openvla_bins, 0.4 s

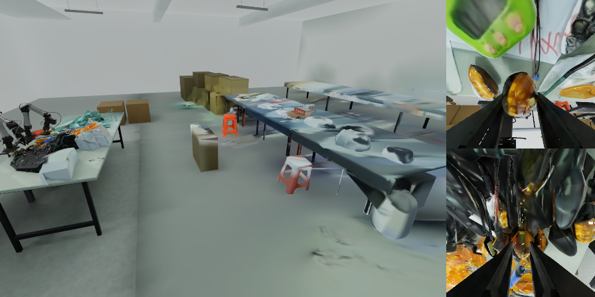R -2303 -49 2536, 28 85 45, -94 34 -7, 25. L -2485 -225 3044, -27 94 21, 47 32 -82, 46. Camera 1052, 0 -92 -39

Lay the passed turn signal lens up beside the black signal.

128 128 128 129 128 128 67 128 128 128 128 128 128 0
